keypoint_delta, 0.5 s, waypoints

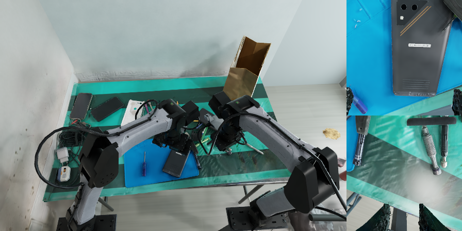R 189 732 353, 1 100 1, 85 -1 52, 30. L -1 773 363, -1 100 -1, 93 0 -38, 93. Camera 864, 0 83 56, 100 0 0

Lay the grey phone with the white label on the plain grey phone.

R521495492497501494502501502 L524520498502500495495499501
